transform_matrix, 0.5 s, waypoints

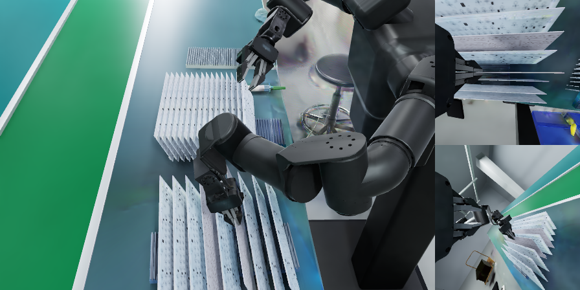R 344 7 388, 37 88 -30, -81 15 -56, 29. L 379 255 140, -32 -2 -95, -94 -8 32, 3. Camera 431 902 983, -1 -74 -67, -100 1 0
right matrix: 0.449 -0.813 0.371 0.344 -0.449 0.153 0.880 0.007 -0.772 -0.562 -0.296 0.388; gripper: 0.029
left matrix: 0.088 -0.943 -0.321 0.379 -0.996 -0.085 -0.023 0.255 -0.006 0.322 -0.947 0.140; gripper: 0.003

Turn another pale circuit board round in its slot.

right matrix: 0.448 -0.813 0.371 0.344 -0.450 0.154 0.880 0.007 -0.773 -0.561 -0.297 0.388; gripper: 0.030
left matrix: 0.042 -0.998 -0.050 0.389 -0.999 -0.041 -0.009 0.254 0.006 0.051 -0.999 0.252; gripper: 0.000
